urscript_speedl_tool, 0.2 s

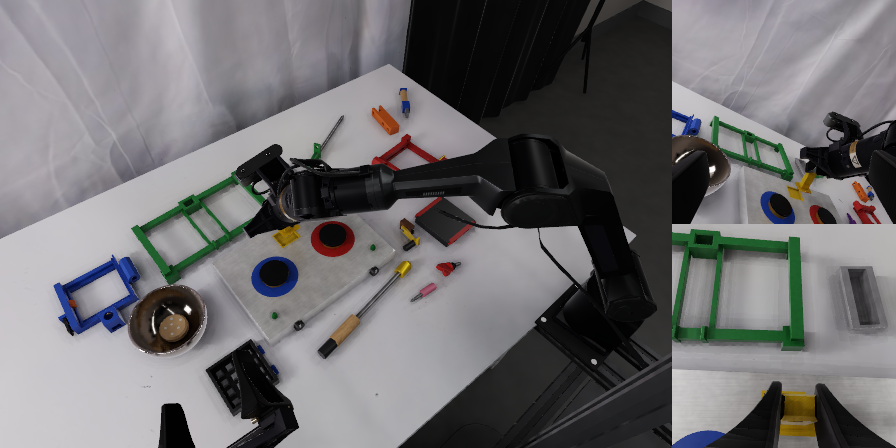R -99 589 488, -32 77 55, 78 -11 61, 20. L -134 460 135, -41 -2 91, 76 -56 33, 100. Camera 697, 0 79 61, 100 0 0

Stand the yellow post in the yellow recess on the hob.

speedl(in_tool([-0.001, 0.000, 0.004, 0.00, 0.00, 0.00]), a=5) # right
rq_move(242) # right
speedl(in_tool([0.000, 0.000, 0.000, 0.00, 0.00, 0.00]), a=5) # left
rq_move(0) # left
